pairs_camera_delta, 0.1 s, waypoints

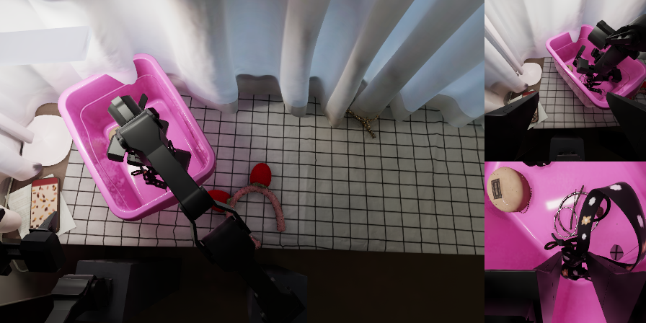R -235 7 811, -24 28 93, 95 24 17, 26. L -355 91 514, 4 -52 85, 100 5 -2, 86. Camera 859, 0 -28 -96

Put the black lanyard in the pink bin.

R: position x=+3 y=+12 z=+26 rotation rx=+1.9 ry=-1.0 rz=-4.6 grip=+20 | L: position x=+0 y=+0 z=-1
